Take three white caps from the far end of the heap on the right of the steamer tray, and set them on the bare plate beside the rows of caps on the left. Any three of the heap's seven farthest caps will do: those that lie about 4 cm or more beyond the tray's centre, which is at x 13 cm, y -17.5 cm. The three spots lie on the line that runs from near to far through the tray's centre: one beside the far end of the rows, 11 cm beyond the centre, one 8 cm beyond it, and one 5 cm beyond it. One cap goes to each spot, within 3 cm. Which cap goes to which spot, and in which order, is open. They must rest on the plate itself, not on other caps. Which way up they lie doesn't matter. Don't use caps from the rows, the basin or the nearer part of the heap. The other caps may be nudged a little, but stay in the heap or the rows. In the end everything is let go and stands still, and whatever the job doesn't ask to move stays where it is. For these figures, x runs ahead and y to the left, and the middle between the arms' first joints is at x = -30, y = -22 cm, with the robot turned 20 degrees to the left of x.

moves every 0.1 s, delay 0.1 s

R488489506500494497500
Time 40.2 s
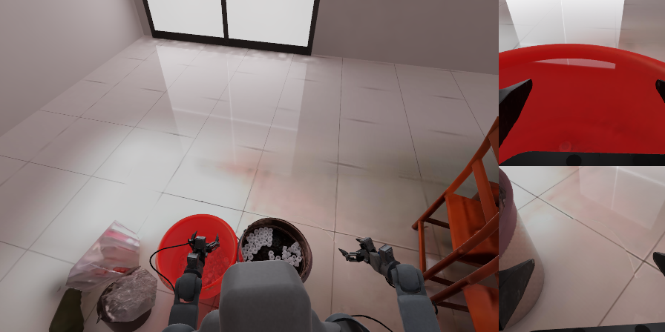C547 R607784389463558573589500546102e626738246 L446787408510529595599501490102e436776245

R476478512499488495500
R461471515498482493485
R454473514497480491485e535456543
R449479510495480490472e534445549
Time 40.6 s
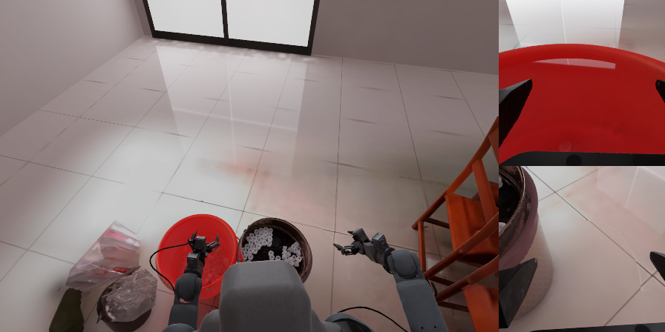C547 R596775393455563563579495562094e634729256 L446787408510529595599501490102e436776245

R449488506493480489479
R449498500491481488469
R452505497490483487478
R457513492489485485469
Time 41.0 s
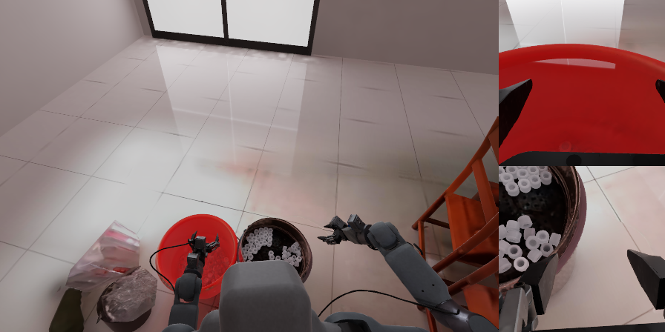C547 R574770395450575543558492581059e643700281 L446787408510529595599501490102e436776245

R464523487488486481478
R464528483488487481487
R467527484489489481500
R474524487492491482500
